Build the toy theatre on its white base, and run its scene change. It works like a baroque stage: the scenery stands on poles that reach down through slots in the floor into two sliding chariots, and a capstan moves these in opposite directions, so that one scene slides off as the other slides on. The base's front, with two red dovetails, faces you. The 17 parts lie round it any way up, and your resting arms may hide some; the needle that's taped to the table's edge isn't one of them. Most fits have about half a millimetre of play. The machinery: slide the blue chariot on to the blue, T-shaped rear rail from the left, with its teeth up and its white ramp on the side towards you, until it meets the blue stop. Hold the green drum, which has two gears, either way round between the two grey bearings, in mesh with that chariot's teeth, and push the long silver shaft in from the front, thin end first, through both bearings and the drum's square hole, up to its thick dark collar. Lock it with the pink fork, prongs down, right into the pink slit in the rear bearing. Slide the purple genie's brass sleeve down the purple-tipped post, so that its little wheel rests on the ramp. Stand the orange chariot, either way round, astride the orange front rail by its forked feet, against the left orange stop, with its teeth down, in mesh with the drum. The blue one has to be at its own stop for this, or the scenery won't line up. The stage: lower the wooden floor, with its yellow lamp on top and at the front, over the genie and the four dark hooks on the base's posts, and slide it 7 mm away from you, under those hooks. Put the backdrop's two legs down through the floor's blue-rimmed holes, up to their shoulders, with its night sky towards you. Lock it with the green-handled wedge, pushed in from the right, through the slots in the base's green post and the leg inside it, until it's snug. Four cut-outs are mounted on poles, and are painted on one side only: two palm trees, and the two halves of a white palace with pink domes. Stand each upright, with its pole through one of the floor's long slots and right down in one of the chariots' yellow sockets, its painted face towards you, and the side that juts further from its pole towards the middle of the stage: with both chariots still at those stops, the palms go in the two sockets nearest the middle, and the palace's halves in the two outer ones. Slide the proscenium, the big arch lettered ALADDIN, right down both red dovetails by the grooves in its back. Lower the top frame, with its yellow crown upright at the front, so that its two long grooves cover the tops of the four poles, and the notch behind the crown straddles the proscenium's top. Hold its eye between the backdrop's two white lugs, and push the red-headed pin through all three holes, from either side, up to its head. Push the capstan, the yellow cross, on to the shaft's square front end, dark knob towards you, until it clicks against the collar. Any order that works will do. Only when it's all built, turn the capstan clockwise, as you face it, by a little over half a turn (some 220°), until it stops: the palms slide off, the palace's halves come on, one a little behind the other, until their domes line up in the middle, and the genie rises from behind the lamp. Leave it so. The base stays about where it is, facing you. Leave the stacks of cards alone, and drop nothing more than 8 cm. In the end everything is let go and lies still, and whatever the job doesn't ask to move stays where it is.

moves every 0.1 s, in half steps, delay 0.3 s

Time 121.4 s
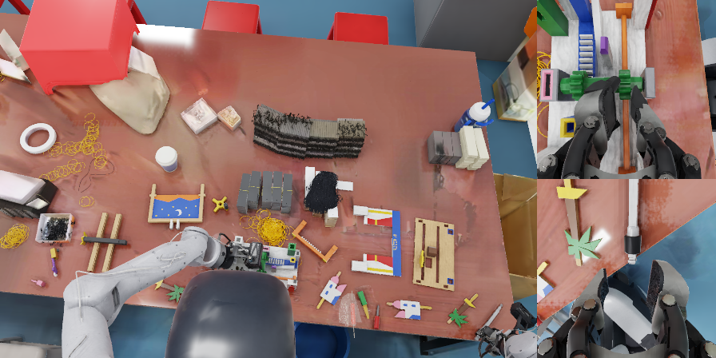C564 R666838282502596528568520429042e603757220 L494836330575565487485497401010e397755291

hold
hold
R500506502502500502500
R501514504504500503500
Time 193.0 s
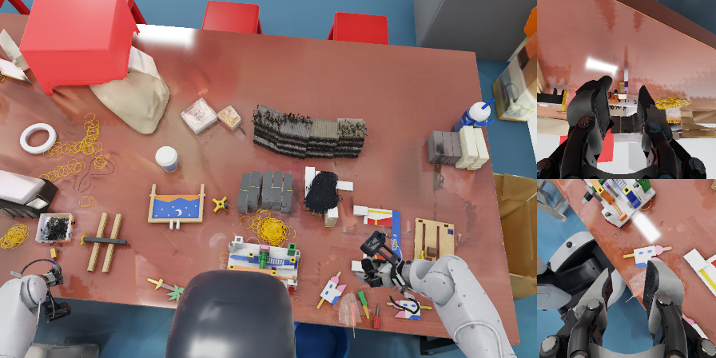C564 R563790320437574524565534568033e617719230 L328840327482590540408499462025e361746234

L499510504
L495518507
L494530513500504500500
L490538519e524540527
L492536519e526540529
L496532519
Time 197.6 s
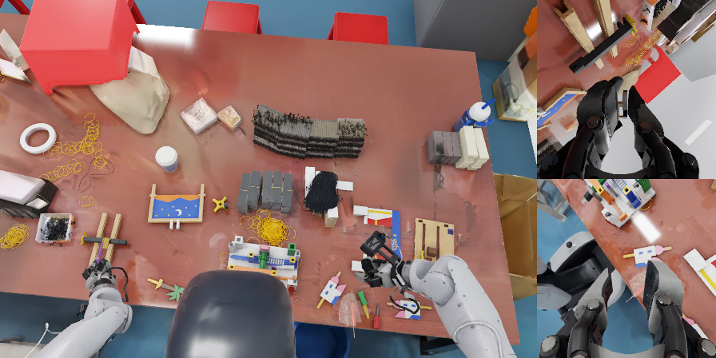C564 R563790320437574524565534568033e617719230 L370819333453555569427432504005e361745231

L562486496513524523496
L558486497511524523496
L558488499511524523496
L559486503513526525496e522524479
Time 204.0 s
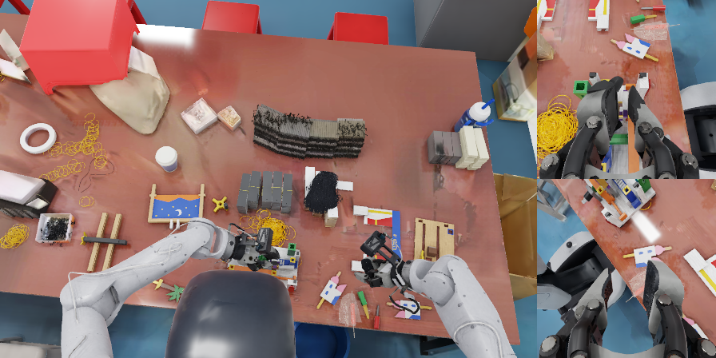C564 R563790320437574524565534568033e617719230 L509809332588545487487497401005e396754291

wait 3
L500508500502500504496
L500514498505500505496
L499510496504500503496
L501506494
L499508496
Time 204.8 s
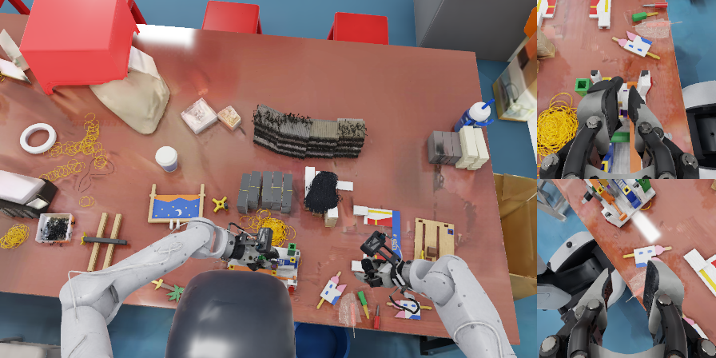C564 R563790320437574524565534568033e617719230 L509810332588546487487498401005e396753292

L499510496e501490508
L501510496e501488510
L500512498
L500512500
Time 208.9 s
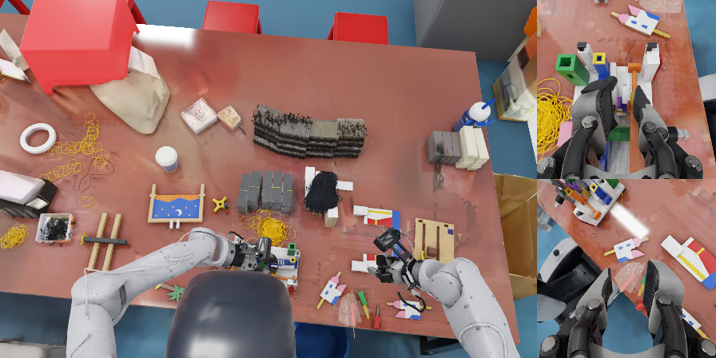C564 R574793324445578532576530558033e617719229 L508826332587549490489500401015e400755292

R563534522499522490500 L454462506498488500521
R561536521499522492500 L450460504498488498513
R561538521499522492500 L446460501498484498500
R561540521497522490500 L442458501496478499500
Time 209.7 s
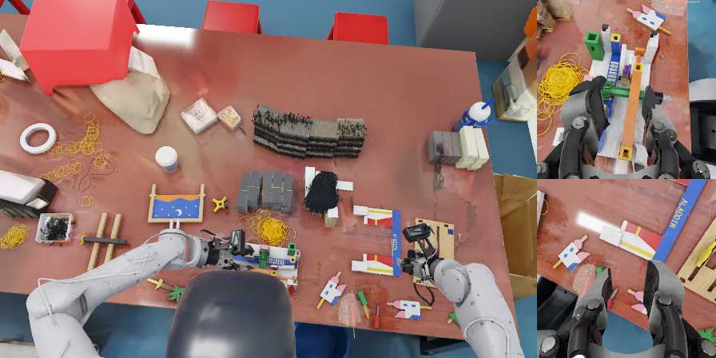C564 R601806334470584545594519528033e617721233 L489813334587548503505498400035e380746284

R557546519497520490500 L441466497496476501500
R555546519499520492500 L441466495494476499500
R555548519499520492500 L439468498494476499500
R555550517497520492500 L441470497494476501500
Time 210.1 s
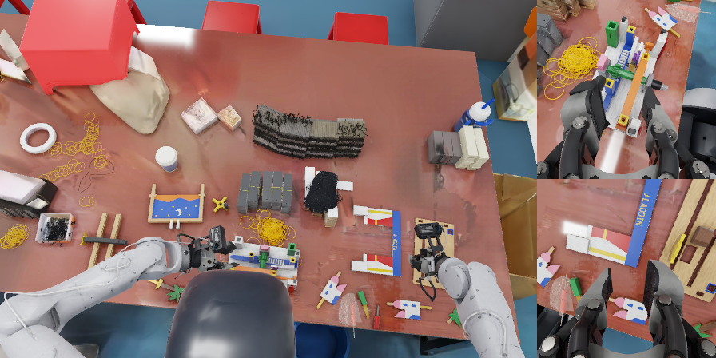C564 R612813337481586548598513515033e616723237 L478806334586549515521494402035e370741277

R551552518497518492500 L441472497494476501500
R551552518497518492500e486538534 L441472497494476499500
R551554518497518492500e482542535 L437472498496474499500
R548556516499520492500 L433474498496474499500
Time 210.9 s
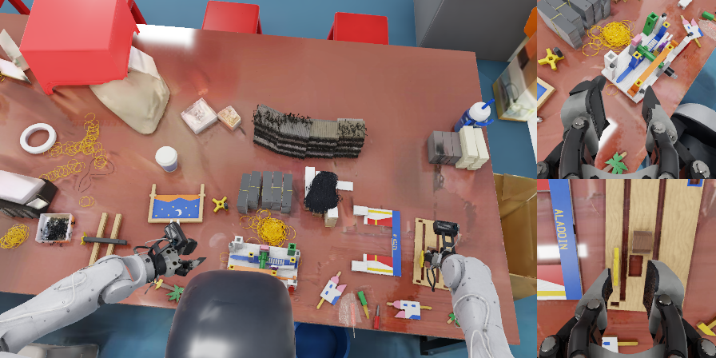C564 R636833345506587548599501486033e611734251 L451794334575550543556486418035e355722258

R506512503 L453488496496480501500
R498506502 L461492497496484499500
L467496496496486499500
L473496497498488500500
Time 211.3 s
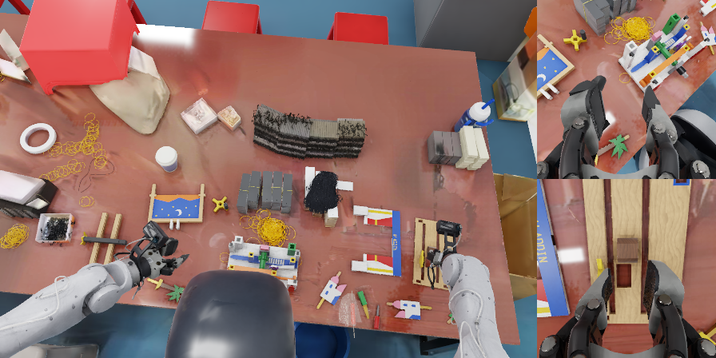C564 R640837347510587548598499481033e609738255 L440791335567552553569484429035e353714251

L479496497498492500500
L486498498498494500500
L488498498498494498500
L490498497498494498500
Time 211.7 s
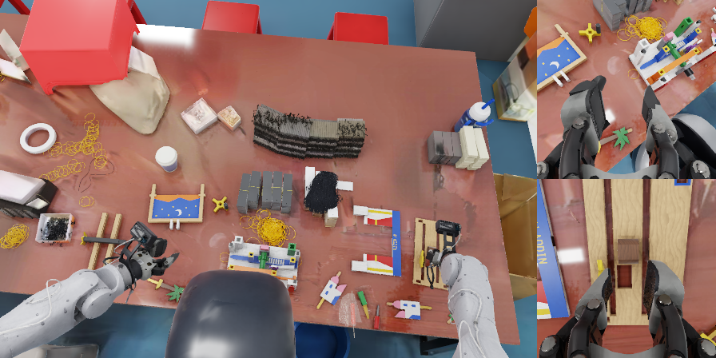C564 R640838347510587548598499481033e609738256 L433790335562553558575482436035e353710248

L488500498498494500500
L488498498
L490498497498496500500
L494500499
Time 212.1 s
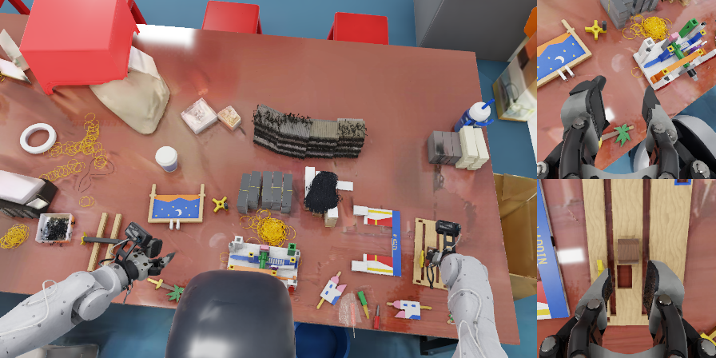C564 R640838347510587548598499480033e609738256 L430790335559553560578482440035e353708246

hold
hold
hold
R501518510
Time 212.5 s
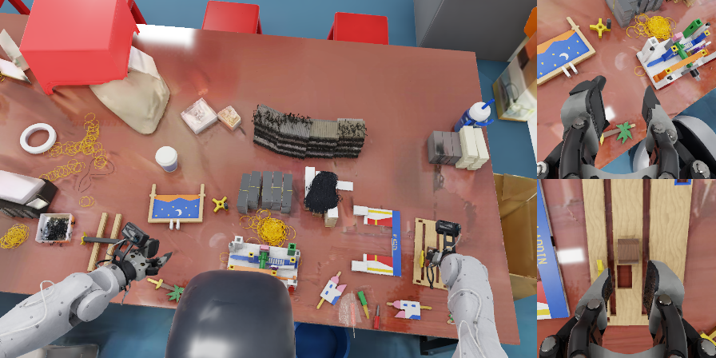C564 R640838347510587548598499480033e608738256 L428789335558554561579481442035e352707246

R503538520502498502500
R499544520
R500540518
R500528516
R498522512
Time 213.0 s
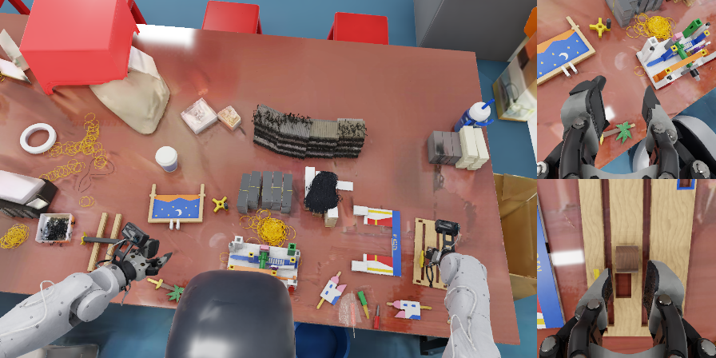C564 R641842349510587549598500481033e605742260 L428790335558554561579481442036e352707246

R497512506
R498506502
R498500502500500500466
R500500500500500500466
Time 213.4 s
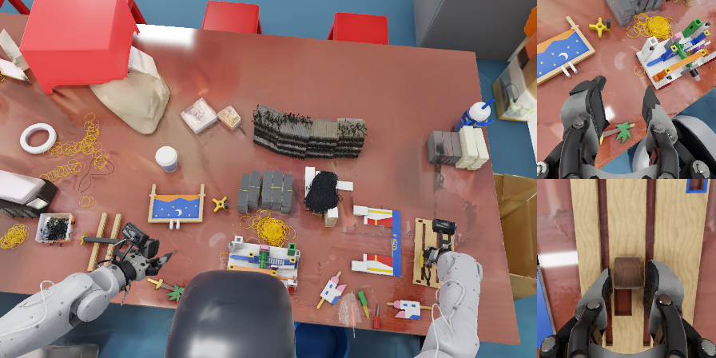C564 R641847352509587549598500481033e599747266 L428790334558554561579481442036e352707246

R498500500500498500472
R498500500500498500472
R498500500500500500472
R498488500
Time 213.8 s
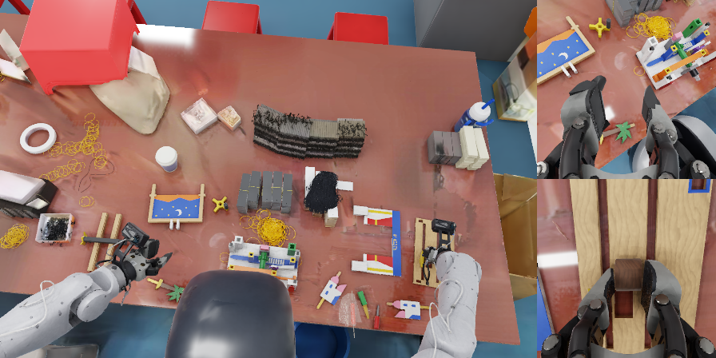C564 R641848352510587548598500481028e599748267 L428790334558554561579481442036e352707246

R500474500
R502454502
R506442501
R504458501
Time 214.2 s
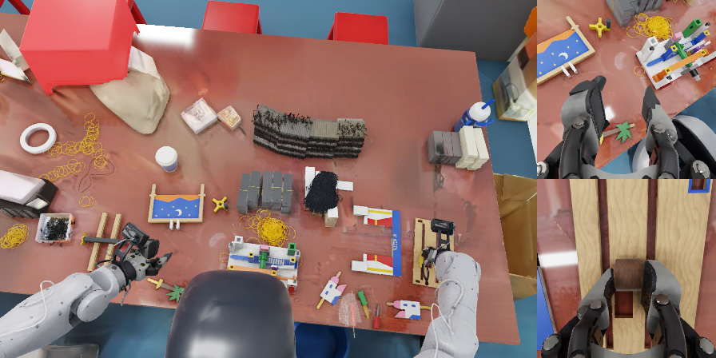C564 R640847352510587548598500481028e600746266 L429790334558554561579481442036e352707246

R504480501
R502494502
R502496502
R502496502
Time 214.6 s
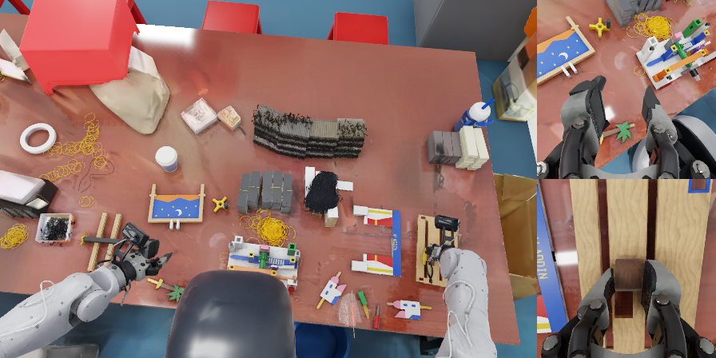C564 R641840352510587548598500481028e605741261 L429790334558554561579481442036e352707246

R502496502
R502496502
R500496502
R500496502
R500496502
R502496502
R502496502
R502496502
R488492498498496502490
R473486491499492504490
R452480486497486506490
R441478477495482509490
R443478481495484509490
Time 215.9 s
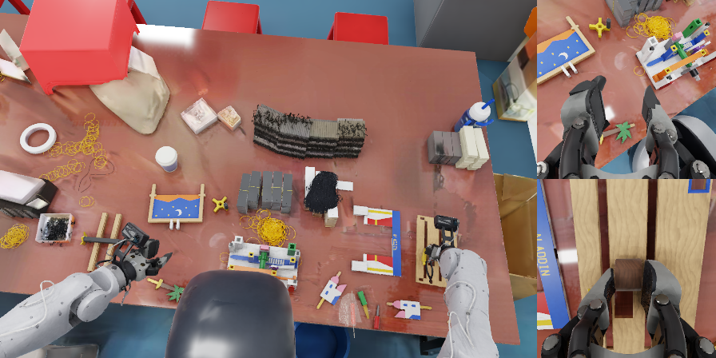C564 R639839351508588548598501483028e606740260 L428790334558554561579481442036e352707246

R441480481495484507490
R435480482497482506490
R429480481497480508490
R458488487497488504490
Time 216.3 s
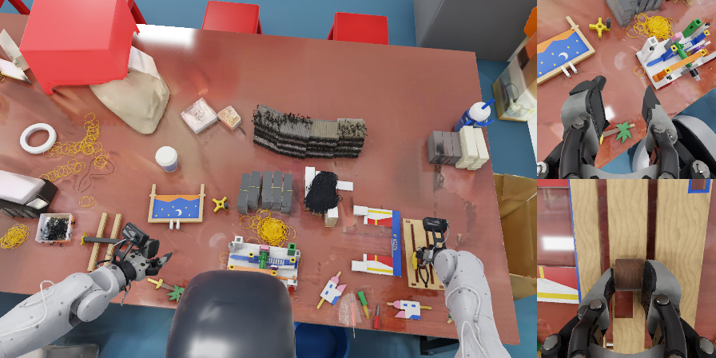C564 R627835348498589545600506493028e610736255 L428790334558554561579481442036e352707246

R458488489497486504490
R444484485497482506490
R427480483497480508490
R456486489497488504490
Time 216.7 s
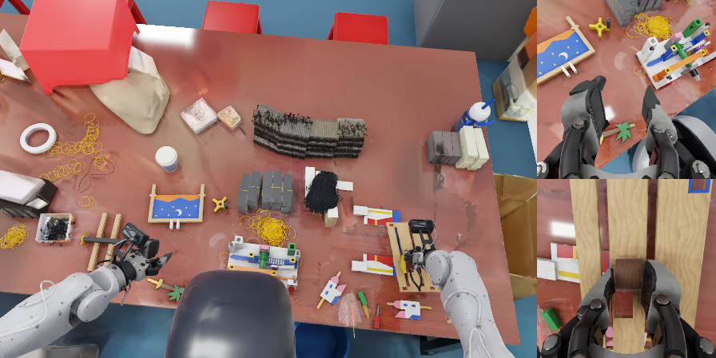C564 R616833345490590542599510503028e611734252 L428790334558554561579481442036e352707246

R456488489497486504490
R442486487497482506490
R425482483497478506490e502504488
R454486490499486504490e501506490
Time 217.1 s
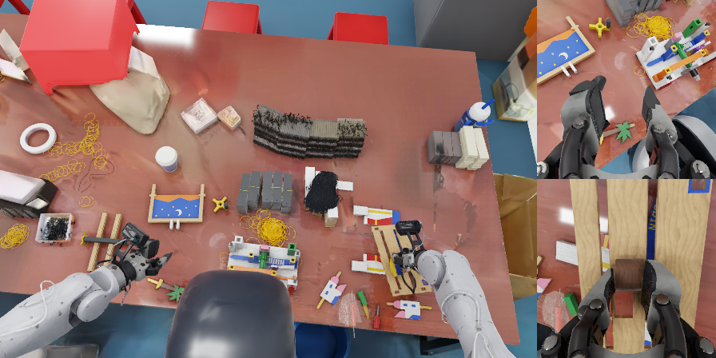C564 R605830342481591537598515515028e612732250 L428790334558554561579481442036e352707246

R454488490499486506490
R443486483497482504490
R425482483499478506490
R453484492501486504490
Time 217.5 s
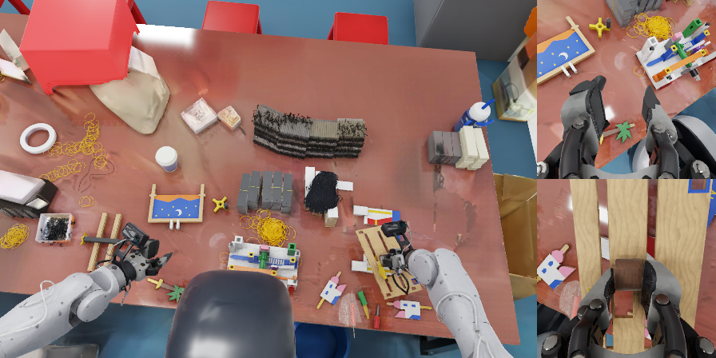C564 R593828339473591533595519526028e613732249 L428790334558554561579481442036e352707246

R456486489499486504490
R444484487499482504490
R428480485499476506490
R451486492501484504490
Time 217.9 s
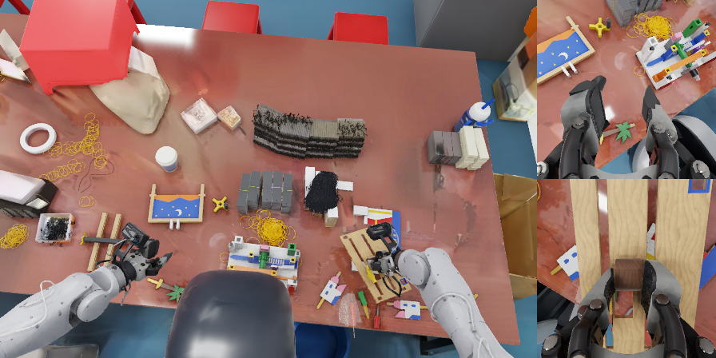C564 R583826336467590528591522535028e613732249 L428790334558554561579481442036e352707246

R451486492500484502490
R440484487500480502490
R422480486501476506490
R451486492501484504490
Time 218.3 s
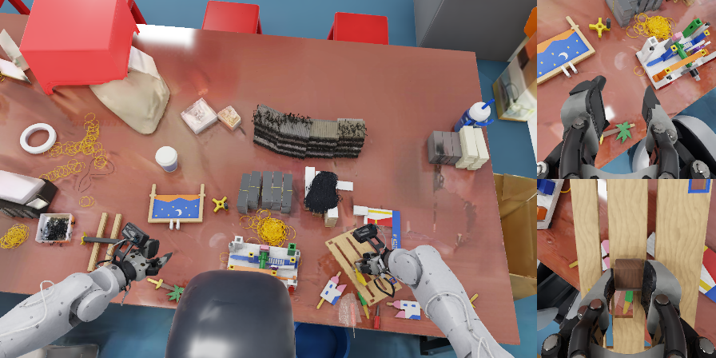C564 R572823333461589522585525547028e612732250 L428790334558554561579481442036e352707246

R451486492502484502490
R438484488502478502490
R420480486501474506490
R451488492501484504490e493516509
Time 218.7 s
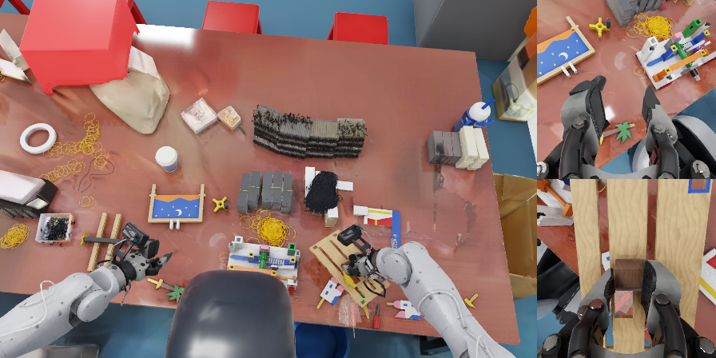C564 R561820331457589517578527557028e612733252 L428790334558554561579481442036e352707246

R451488492502484502490e493518509
R438488488504478501490
R418482486505472505490
R449486494502482504490
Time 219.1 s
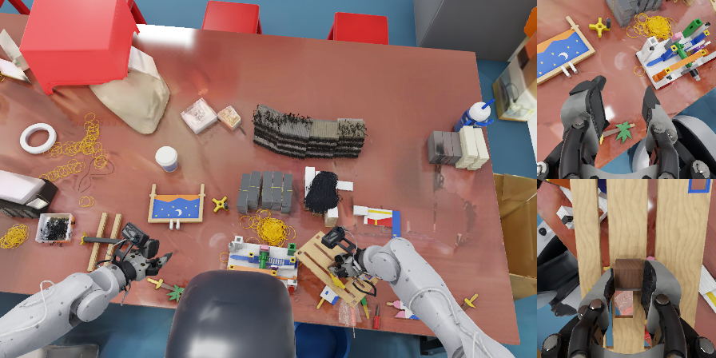C564 R550818329454588512569527567028e610734254 L428790334558554561579481442036e352707246

R449486498504484501490
R439486496508478499490
R422484492508474501490
R423484494508472503490
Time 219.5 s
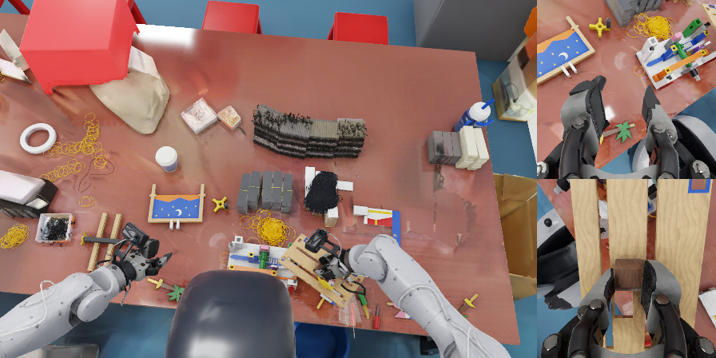C564 R539816327451587507559527576028e608737258 L428790334558554561579481442036e352707246

R421486498510472501490
R426486501510476501490
R424488504512476500490e468526532
R424490508514474498490e464528535
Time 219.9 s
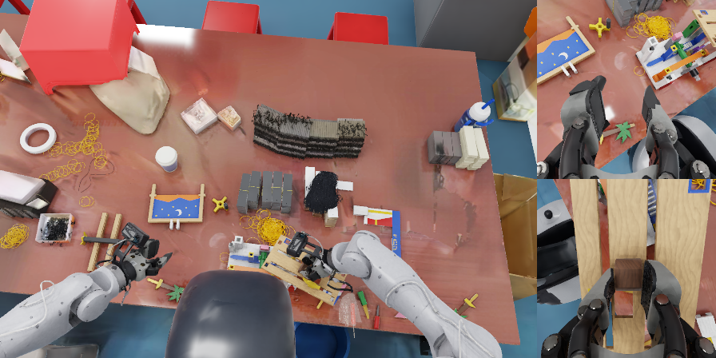C564 R527814326450587504547523585028e605739262 L428790334558554561579481442036e352707246

R426492505512476500490
R433496512514478500490
R444500519514482500490
R447500515512484500490
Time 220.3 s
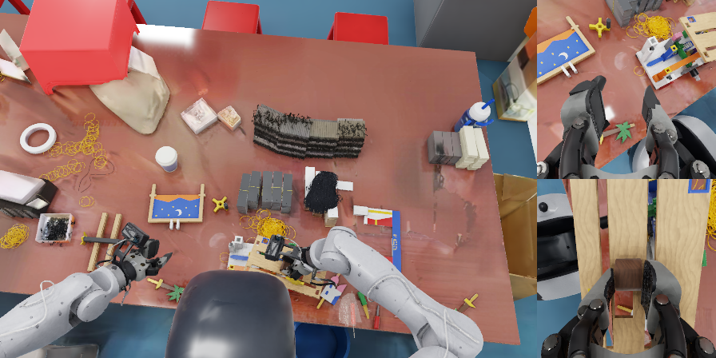C564 R512812327451587503530514594028e598743270 L428790334558554561579481442036e352707246

R461502511510488499490
R469506510508492499490
R477510511506494499490
R483510508504494499490
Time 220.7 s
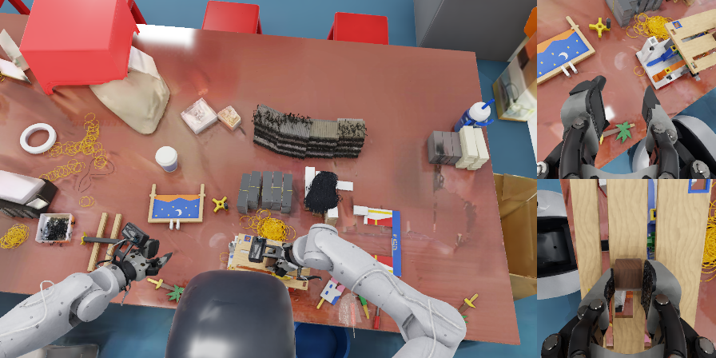C564 R501812330451587505519505598028e592746276 L428790334558554561579481442036e352707246

R487508506
R487508506502496500490
R489506505504496499490
R492508501
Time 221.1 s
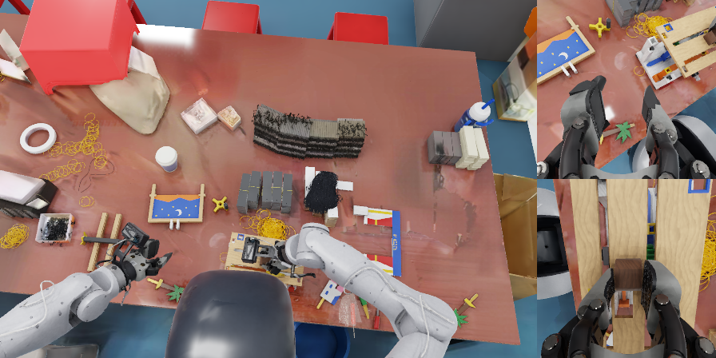C564 R498814332451587506515501599028e589747278 L428790334558554561579481442036e352707246

R496512501
R498510498
R498504498
hold
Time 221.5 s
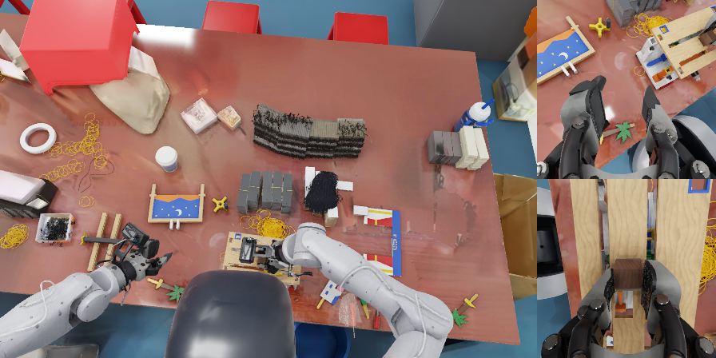C564 R496816333451587507514499599028e588748279 L428790334558554561579481442036e352707246

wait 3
R498508500
R498516500
R500520498
R500520498
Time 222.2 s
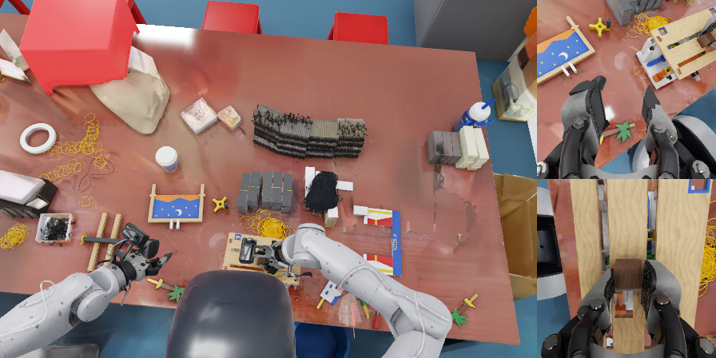C564 R496817333451587507513499599028e587748279 L428790334558554561579481442036e352707246

R500520498
R500520498
R498518498
R498518498
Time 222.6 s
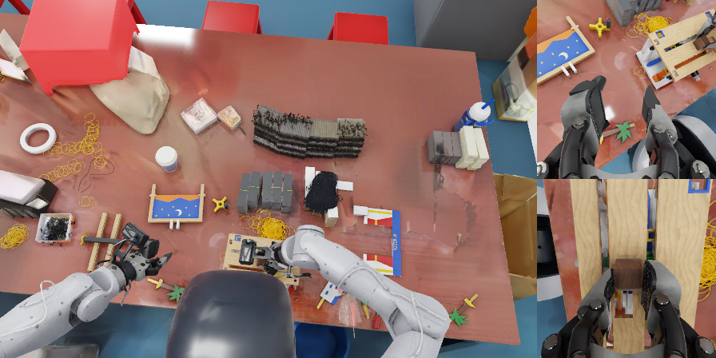C564 R496820333451587507513499599028e586749279 L428790334558554561579481442036e352707246

R500510498
R500506498
R500506500
R500508500
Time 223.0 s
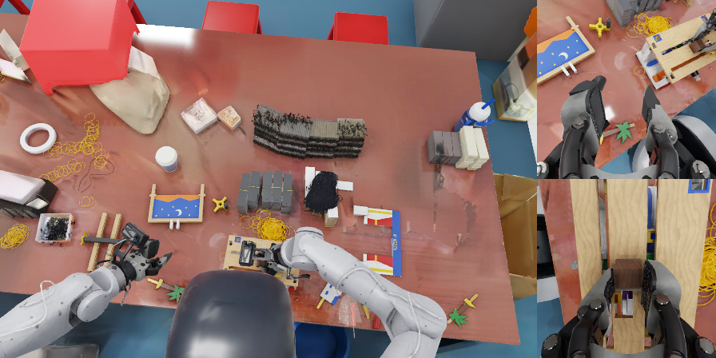C564 R495823333451587507513499599028e586751279 L428790334558554561579481442036e352707246

R500510500
R500512500
R500514498
R500510498
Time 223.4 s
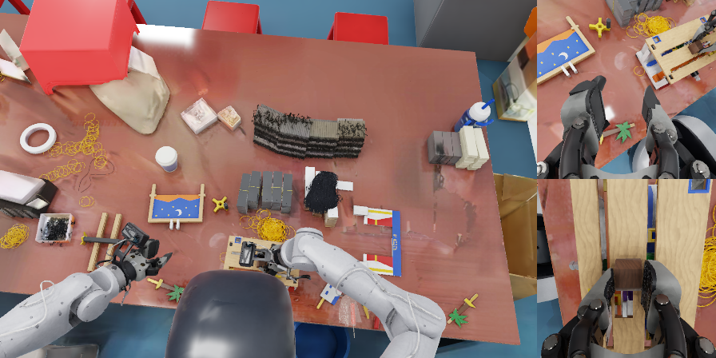C564 R495825333451587507513499599028e585751279 L428790334558554561579481442036e352707246

R500504498
hold
hold
hold
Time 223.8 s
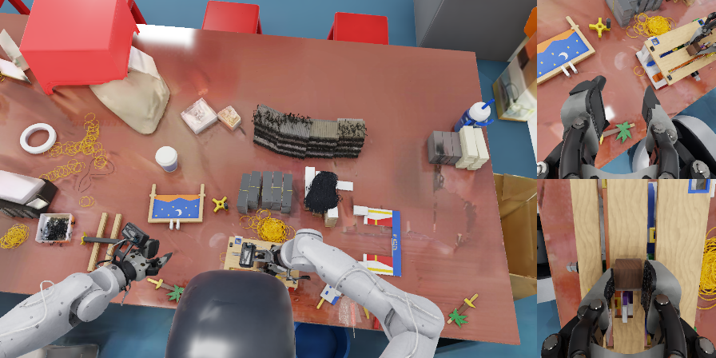C564 R495827333451587507513500599028e585752279 L428790334558554561579481442036e352707246

R500500500500500502514
R500500500500500502507
R500500500500500500506
hold
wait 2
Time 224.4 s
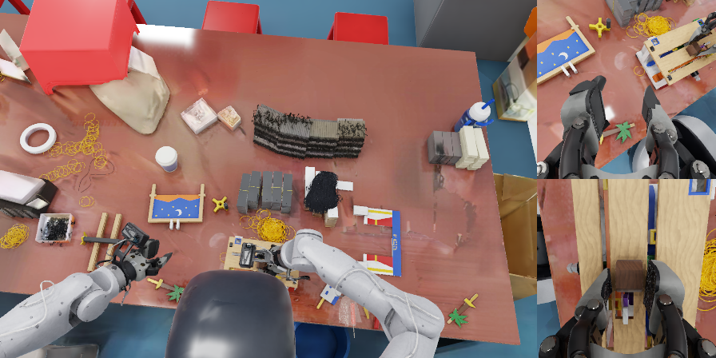C564 R495827333451587507513500599034e585752279 L428790334558554561579481442036e352707246

R503500506
R503500510
R502498512
R500498512
R502498512
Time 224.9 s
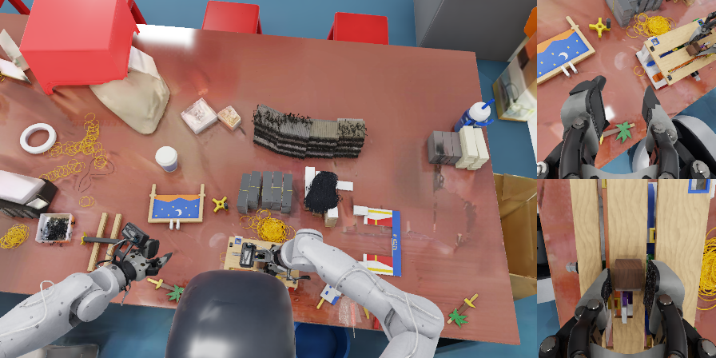C564 R495827333451587507513499599034e585752279 L428790334558554561579481442036e352707246

R502498512
R501498508
R501498504
hold
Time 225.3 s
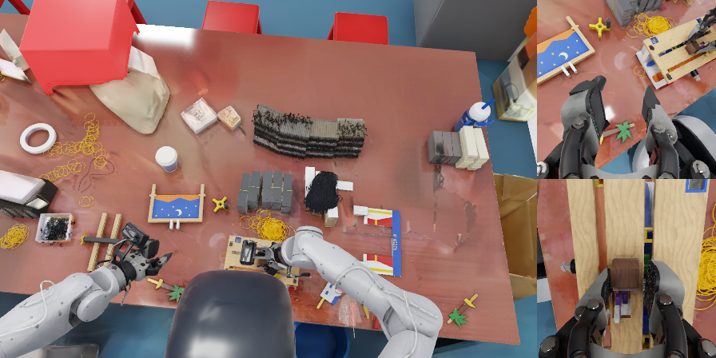C564 R496827335451587507513499599034e584752280 L428790334558554561579481442036e352707246

hold
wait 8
R502494500 L500500502502504502515
R504490498 L499502504503508506515
R515474494 L497508510506514513510
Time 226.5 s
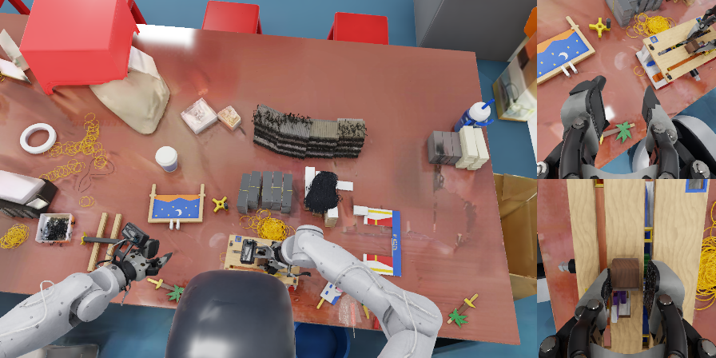C564 R496827336451587507513500599034e584752280 L428790334558554561579481442036e352707246

R525462491 L498508516508522519500
R539454489498504502500 L498510518510524519500
R547450486499508506500 L495510521510522519500
R543464489499508504500 L496508515506516515500
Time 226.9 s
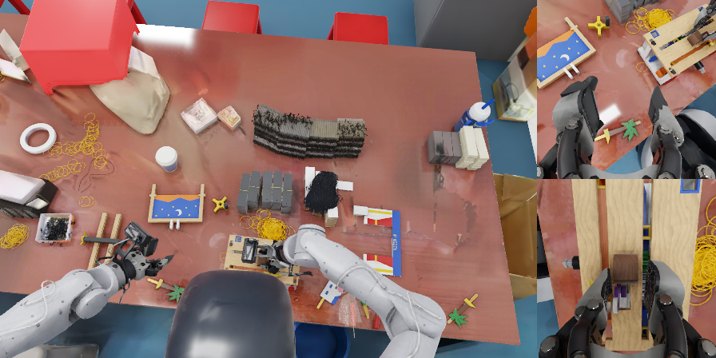C564 R497824335451587507513499599034e585751279 L428791335559556559576486437050e352708246

R547468486499512506500 L498506514506514513500
R554466481497516510500 L498508514508518515500
R564464480497518510500 L498510514508518515500
R568468479495520511500 L496510517508518515500
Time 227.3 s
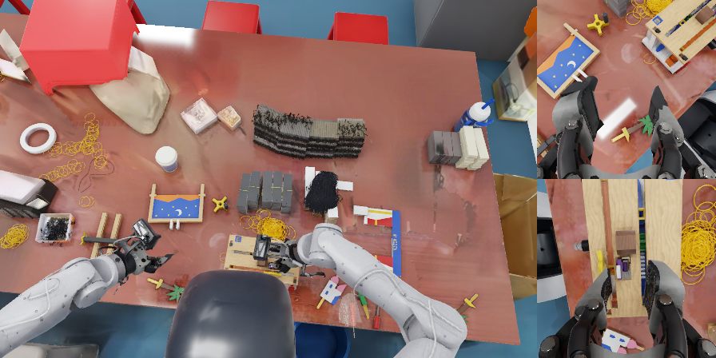C564 R505813334447584510519500598034e595746273 L428793338560561552566500425050e353711249

R566470478496520513500 L498510514508518515500
R570474477496522513500e543478426 L498510516508518515500
R570476477496522515500e539474423 L498510514508518515500
R569476475496522515500 L496510517508518517500
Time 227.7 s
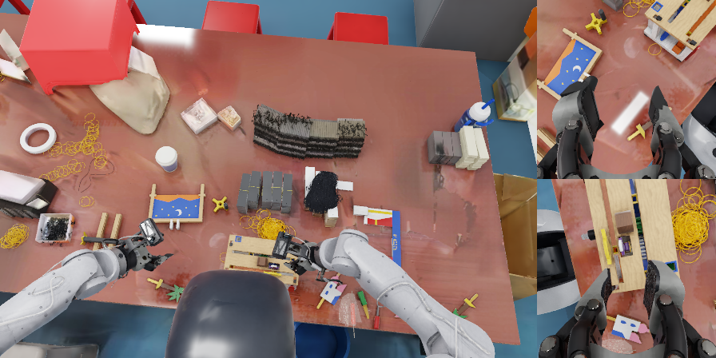C564 R514806332442580515529504596034e603741265 L427795339559565548556510417050e353713251

R567480475496520513500 L498510514506518515500
R567482475496522513500 L498510516508518515500
R571484475496522513500 L496512517508518517500
R567486475495520511500 L498512514506518515500
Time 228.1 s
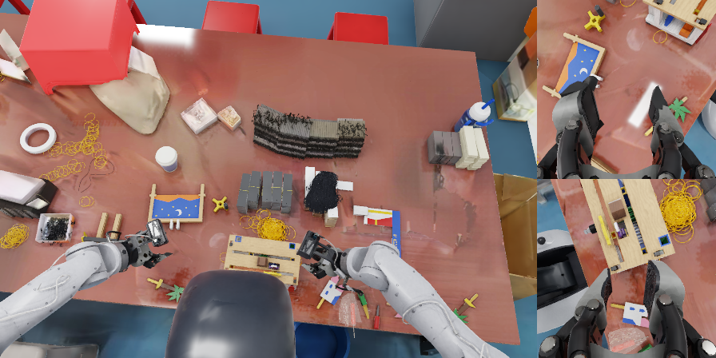C564 R528798329435572524545510589034e612735249 L427798342557570542541521411050e354716255

R567488475496520513500 L498510516508518515500
R569488473494522515500 L496512517508518517500
R567494473493522511500 L498510514506518513500
R567498473494522513500 L498512516508518515500
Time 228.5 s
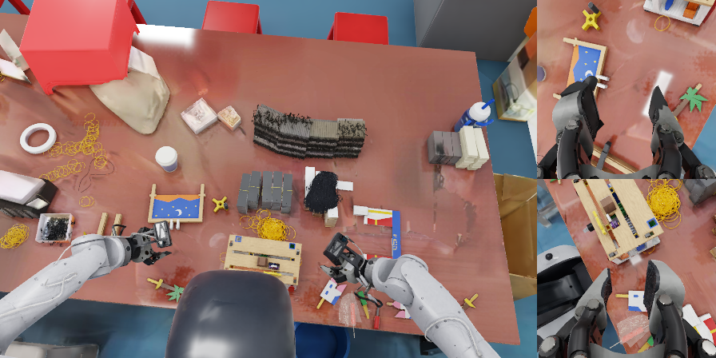C564 R541792326432565534556516581034e616726237 L426801344554575538525529408050e355719258

R567498473494522515500 L496516519510520519500
R558506477493518509500 L502512512506518513500
R542508481495512507500 L500514512506520515500
R532508482495510509500 L496518517509524521500
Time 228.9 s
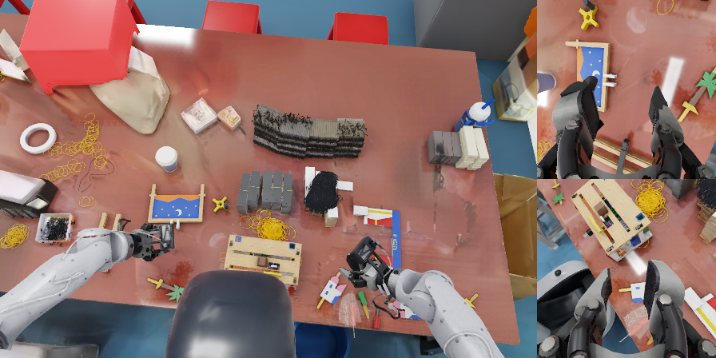C564 R554788323431558543566524572034e617718227 L425804347550579535509536407050e356722261

R523510487497506504500 L498522518511526523500
R507510489 L499522520511526523500
R499508492 L498524518509528523500
R497508490 L498522518509528523500
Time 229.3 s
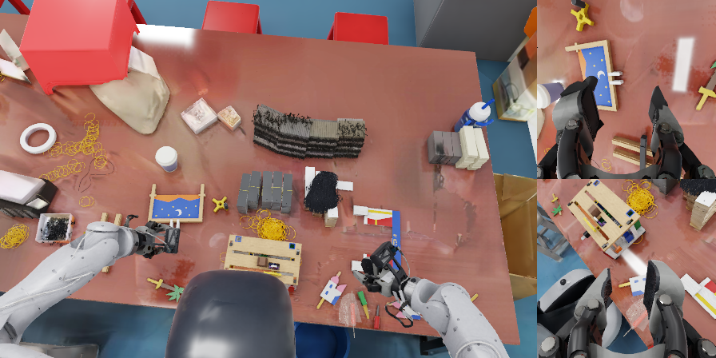C564 R561788322432555549570529565034e616713223 L425807348545583532492540409050e358724265

R497508490 L496522519509526523500
R497508492 L498524518509526523500
R497508492 L498524518509528523500
R497508492 L498524518509528523500
